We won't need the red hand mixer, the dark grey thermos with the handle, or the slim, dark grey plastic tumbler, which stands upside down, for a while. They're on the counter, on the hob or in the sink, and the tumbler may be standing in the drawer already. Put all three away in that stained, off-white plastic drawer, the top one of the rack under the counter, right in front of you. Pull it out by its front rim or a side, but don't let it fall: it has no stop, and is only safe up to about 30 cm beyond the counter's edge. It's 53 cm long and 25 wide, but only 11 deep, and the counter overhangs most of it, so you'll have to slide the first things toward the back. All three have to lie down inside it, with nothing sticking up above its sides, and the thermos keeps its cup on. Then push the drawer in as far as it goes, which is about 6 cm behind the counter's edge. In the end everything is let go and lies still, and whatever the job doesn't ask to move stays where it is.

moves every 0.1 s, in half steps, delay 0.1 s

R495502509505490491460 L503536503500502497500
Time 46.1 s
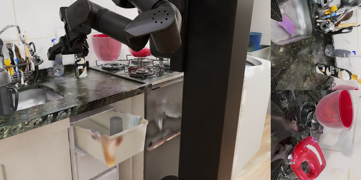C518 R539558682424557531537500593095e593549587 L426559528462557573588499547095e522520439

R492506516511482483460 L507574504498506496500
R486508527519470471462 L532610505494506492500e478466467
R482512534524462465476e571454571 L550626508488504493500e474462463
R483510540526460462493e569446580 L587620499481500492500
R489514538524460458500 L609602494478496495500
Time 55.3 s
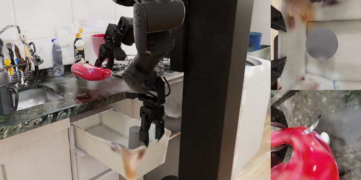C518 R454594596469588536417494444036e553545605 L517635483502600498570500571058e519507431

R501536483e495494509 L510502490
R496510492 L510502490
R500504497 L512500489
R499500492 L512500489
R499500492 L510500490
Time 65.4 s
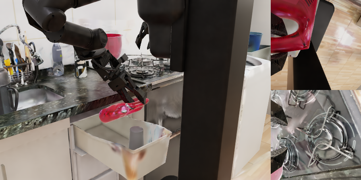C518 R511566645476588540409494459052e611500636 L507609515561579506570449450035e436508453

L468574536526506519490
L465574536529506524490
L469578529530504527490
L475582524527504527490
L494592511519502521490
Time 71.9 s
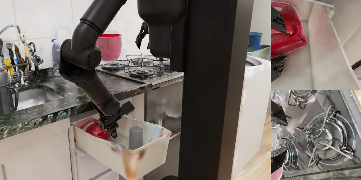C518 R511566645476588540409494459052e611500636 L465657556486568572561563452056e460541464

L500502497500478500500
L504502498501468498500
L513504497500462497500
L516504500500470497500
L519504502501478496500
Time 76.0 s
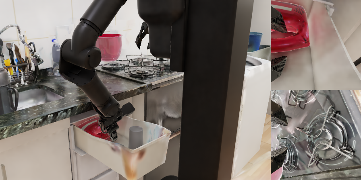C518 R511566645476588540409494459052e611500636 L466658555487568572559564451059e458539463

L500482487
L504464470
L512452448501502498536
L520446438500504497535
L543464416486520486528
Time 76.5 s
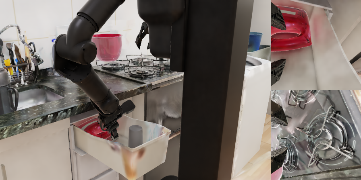C518 R511566645476588540409494459052e611500636 L467650544489569572559562449083e454531457

L564482403478536474512
L557470402474542471500
L551456407472544471500
L540432419476546470500
L528418425477548468500
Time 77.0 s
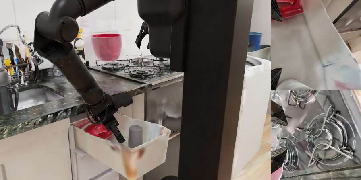C518 R511566645476588540409494459052e611500636 L485641517535581546545529416096e443514449

L516420427477548471500
L515424432480546471500
L527442442484540472500
L538462448486534476500
L529482477493518486500e507516501
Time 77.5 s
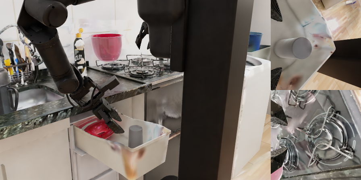C518 R511566645476588540409494459052e611500636 L494625496568573508511501401096e438505449

L509494502e508510496
L502498507
L502498504
L499498507
L499498507
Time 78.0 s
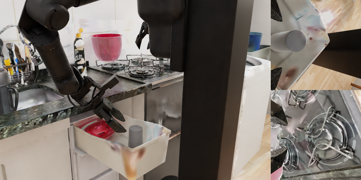C518 R511566645476588540409494459052e611500636 L495624496569572507509501400096e439507449

L501498506
L502498504
hold
hold
hold
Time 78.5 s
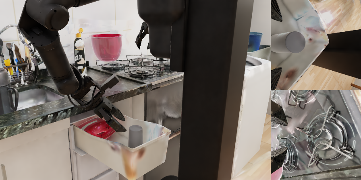C518 R511566645476588540409494459052e611500636 L495624496570572507509501400096e439508450

hold
L515522510498500499500
L530544517497500497500
L540546512
L538542501
L531532497
L525522498
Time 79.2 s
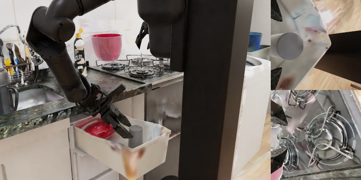C518 R511566645476588540409494459052e611500636 L503634499570571507509500400096e442516452

L513512497500500500460
L505504497500500500460
L500502497498500499460
L500500497498500499460
L500500497500500500460
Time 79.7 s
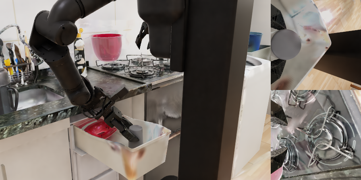C518 R511566645476588540409494459052e611500636 L505635499571571506509500400061e443518453

L500500497500500500460
L500500497500500500460
L501474498
L500448500
L500444500
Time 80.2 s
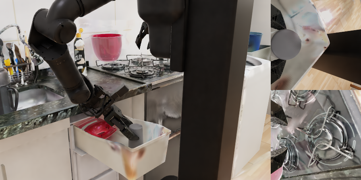C518 R511566645476588540409494459052e611500636 L505630499570571506509500400061e442515452

L499450502
L500472500
L500490500
hold
hold
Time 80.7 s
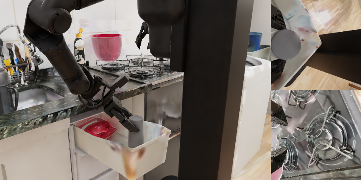C518 R511566645476588540409494459052e611500636 L505624499571571506509500400061e440509449

hold
L496506502504510511490
L492510504506518521490
L493508512510526532490
L490512512515534541490
L495506512515534541490
L498506506514532543490
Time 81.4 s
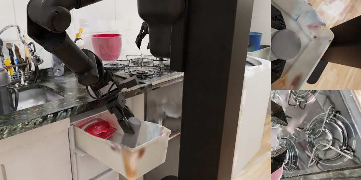C518 R511566645476588540409494459052e611500636 L499628501544590499482508402061e441510448

L501508508515532541490
L505508507514532540490
L500512503513528541490
L504514501514526540490
L504518495514526540490
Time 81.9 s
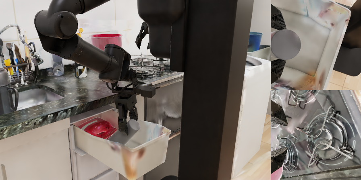C518 R511566645476588540409494459052e611500636 L495632504503600507451507413061e448516447

L499522492513526544490
L495528488513526544490e560544490
L494534485513526544490e564542491
L488550477509522539490
L488564477509518530490
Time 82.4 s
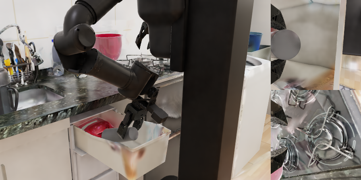C518 R511566645476588540409494459052e611500636 L490639503466591524432493427061e460527446

L493564484504510517490
L502560491
L503548500
L500540500
L503536497
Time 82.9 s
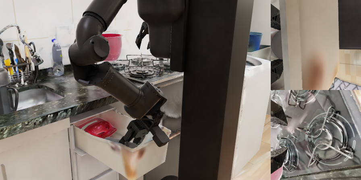C518 R511566645476588540409494459052e611500636 L490653501461588527429490430061e469534449

L503534497
L503530497
L503526497
L503516500
L502506501
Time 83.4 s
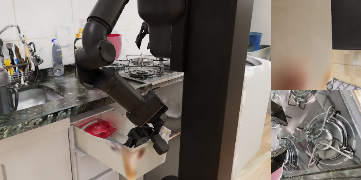C518 R511566645476588540409494459052e611500636 L490659500460588527429489430061e472537451

hold
hold
L502502501500500500516
L502502501500500500516
L500500500500500500514
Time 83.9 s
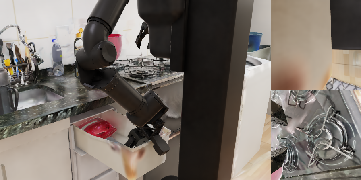C518 R511566645476588540409494459052e611500636 L490659500460588527429490430069e473538451

L500500500500500500507
hold
hold
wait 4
L508480494
L517460488
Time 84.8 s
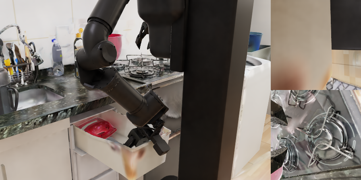C518 R511566645476588540409494459052e611500636 L490658500460588527430489430076e472536450

L527440483502498494500
L528428484505494491500
L507432504515482479500
L492442525525474463500
L470442533529470462500
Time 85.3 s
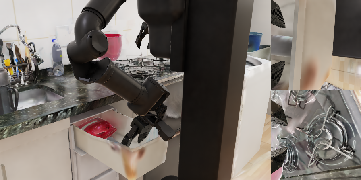C518 R511566645476588540409494459052e611500636 L494643500472590533438509422076e465527444

L465440536529468462500
L462440534531466463480
L458436533532466464480
L457434524531466466484
L453434523530466467493
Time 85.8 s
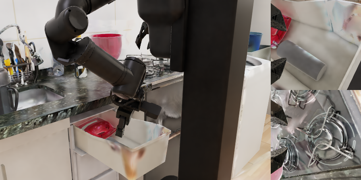C518 R511566645476588540409494459052e611500636 L485627509490584553475549417057e452511440

L451432519531464469500
L448430516531464471500
L450430513531462471500
L447428514531460471500
L446430510532460474500
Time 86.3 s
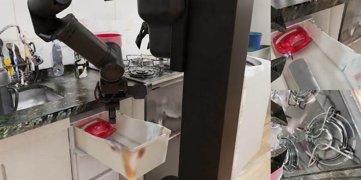C518 R511566645476588540409494459052e611500636 L472610513490568572521572434056e443495440

L442432507530458476500
L441436506529456477500
L440438507531456479500
L439446504531456479500
L435452501528456479500
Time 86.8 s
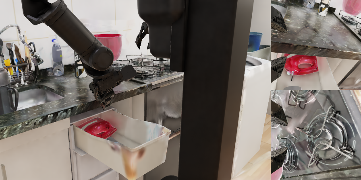C518 R511566645476588540409494459052e611500636 L458593514470550581558577474056e439486442

L432460501528454479500
L432466501529454480500
L429478501531454481500
L428486503528452482500
L424496505528452482500
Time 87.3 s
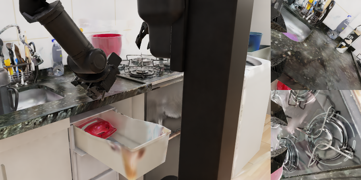C518 R511566645476588540409494459052e611500636 L439586513443538573573564523056e439488442

L422500506532452483500
L419508504531452484500
L418512505531452484500
L415514505531452484500
L414516504533452485500e528554494
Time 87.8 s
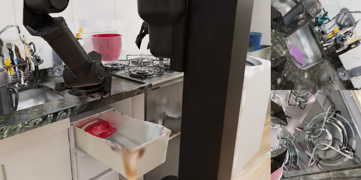C518 R511566645476588540409494459052e611500636 L418588513420532551560539569056e443499442

L410516506534452487500e532556495
L409518497533452485500
L399508503531452487500
L384496508533452488500
L400486514526464493500
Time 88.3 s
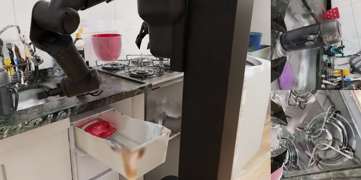C518 R511566645476588540409494459053e611500636 L393593513408534520525509597056e447511443

L423484512520474498500e505522509
L460490508511488499500e509514502
L487496503
hold
hold
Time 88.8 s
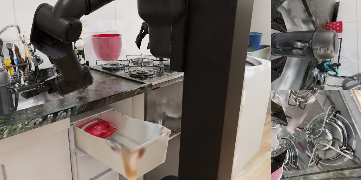C518 R511566645476588540409494459053e611500636 L383590514407534513514500599056e448515445

hold
L479510503500500497500
L458520504
L441518506500500500500
L439520504
L448514504
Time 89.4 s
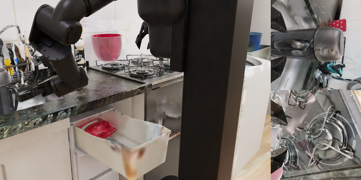C518 R511566645476588540409494459053e611500636 L374596515408536513515500599056e447517447

L461510504
L479504503500498500460
L492498501500498500460
L497496500500500500460
L498498499500500500471
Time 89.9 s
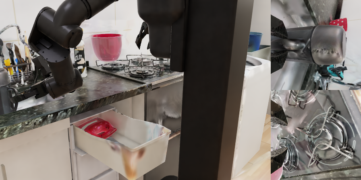C518 R511566645476588540409494459053e611500636 L369597516408536513514500599025e447519449

L498498499500500500477
L498498499500500500477
L498498499500500500477
L500478500
L500458500
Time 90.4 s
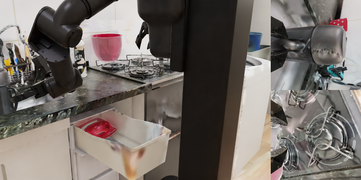C518 R511566645476588540409494459053e611500636 L369596515408537512514501599025e446516448

L496430502
L496412505
L495424506e482446488
L496446507e489464491
L500478500
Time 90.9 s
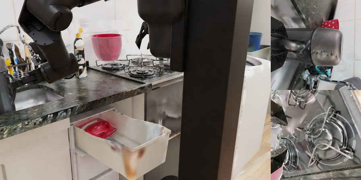C518 R511566645476588540409494459053e611500636 L369581515408537512514500599024e442505445

L499490502
L497494503
L497492503
L497492503
L496494502
L497496500
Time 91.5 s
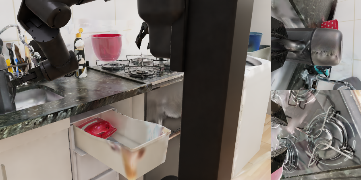C518 R511566645476588540409494459053e611500636 L369580515408537513514500599024e441503445

L499496502
hold
hold
hold
L522480505498510506490
L546460510498522512490
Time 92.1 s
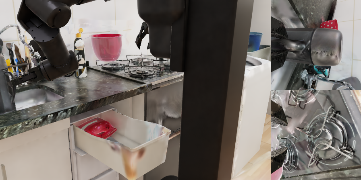C518 R511566645476588540409494459053e611500636 L370577516407534515516501599024e440500445

L587448514497538516490
L615442512493548521490
L627452509492554519490
L626464505492554516490
L625472499492554516490
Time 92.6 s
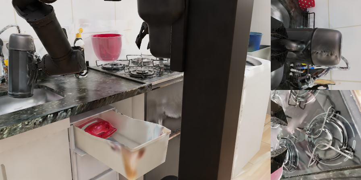C518 R511566645476588540409494459053e611500636 L397560522418516554556510582024e436487445

L622474497492554516490
L620486490493552515490
L620490487494554513490
L619498481494554513490
L616502479493554515490
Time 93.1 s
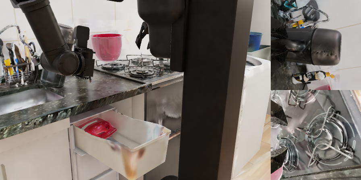C518 R511566645476588540409494459053e611500636 L430553522455508589588523542024e434480447

L613506473494554516490
L612510468494554516490
L609516462496552517490
L607520461496552517490
L602530457496552520490
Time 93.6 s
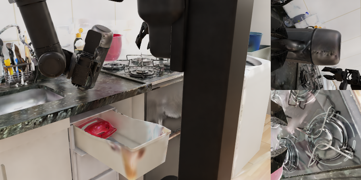C518 R511566645476588540409494459053e611500636 L461555514505507600592539493024e433478448

L597536455497552523490
L588550456495550525490
L587558457496548527490
L576572464495544532490
L568580471495542535490
